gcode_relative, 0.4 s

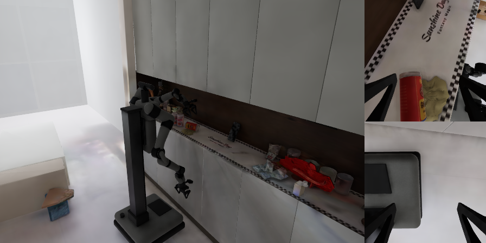R 180 -271 -429, 8 0 -100, 0 -100 0, 89. L 475 -82 176, 12 -67 -73, -97 -23 5, 90. Base. Camera -950 -1526 849, 63 70 -34, 75 -67 0

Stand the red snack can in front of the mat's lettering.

T2 G91 G1 X12.0 Y4.8 Z-14.2 A15.6 B4.1 C2.8 S90.0
